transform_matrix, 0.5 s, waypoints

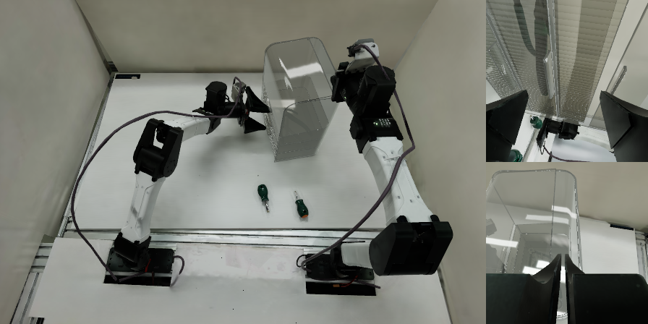R 449 -254 344, 96 20 -17, 21 -98 1, 4. L 473 -74 124, 18 -96 -21, 8 -19 98, 87. Camera -130 -24 913, 47 2 -88, 3 -100 -1
right matrix: 0.163 0.208 0.965 0.449 0.045 -0.978 0.203 -0.254 0.986 0.010 -0.168 0.344; gripper: 0.004
left matrix: 0.980 0.079 0.183 0.473 0.195 -0.194 -0.961 -0.074 -0.041 0.978 -0.206 0.124; gripper: 0.087

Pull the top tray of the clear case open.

right matrix: 0.199 0.209 0.957 0.447 0.045 -0.978 0.204 -0.254 0.979 0.002 -0.204 0.334
left matrix: 0.976 0.062 0.207 0.482 0.215 -0.180 -0.960 -0.087 -0.023 0.982 -0.189 0.117; gripper: 0.088
